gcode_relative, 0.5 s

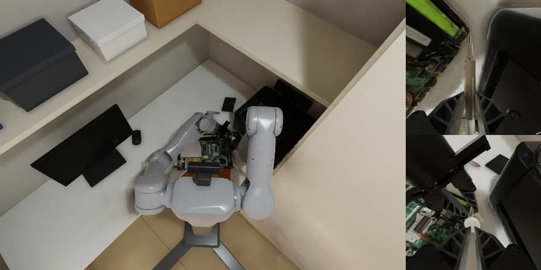R 400 -166 143, 64 16 -75, 44 -88 19, 4. L 439 -156 94, 1 -71 -70, 69 -51 52, 13. Camera -196 -3 1317, 47 2 -88, 4 -100 0

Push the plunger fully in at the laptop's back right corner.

T1 G91 G1 X5.5 Y1.6 Z-17.5 A-0.1 B0.0 C0.1 S2.6
T2 G91 G1 X-1.0 Y1.5 Z-10.4 A0.0 B0.0 C0.0 S0.0
